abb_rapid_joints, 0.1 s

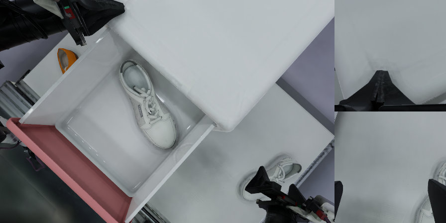R joints -8 87 89 -27 -19 -7, 454 -315 320, 88 20 -43, 20 -98 -3, 88. L joints -9 101 137 -44 14 4, 457 192 508, 90 -40 -15, -41 -91 -2, 0. Camera 364 -12 870, 4 4 -100, 68 -74 0
T_ROB_R: MoveAbsJ [-7.9,87.3,88.7,-27.4,-18.7,-7.0], vmax, fine, tool0;
T_ROB_R: g_MoveTo 88.5;
T_ROB_L: MoveAbsJ [-9.4,100.9,136.7,-44.2,14.4,3.8], vmax, fine, tool0;
T_ROB_L: g_MoveTo 0.0;

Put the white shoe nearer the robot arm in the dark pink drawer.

T_ROB_R: MoveAbsJ [-10.4,91.1,86.0,-23.1,-15.8,-5.8], vmax, fine, tool0;
T_ROB_R: g_MoveTo 88.9;
T_ROB_L: MoveAbsJ [-9.2,102.0,135.6,-47.1,14.2,3.5], vmax, fine, tool0;
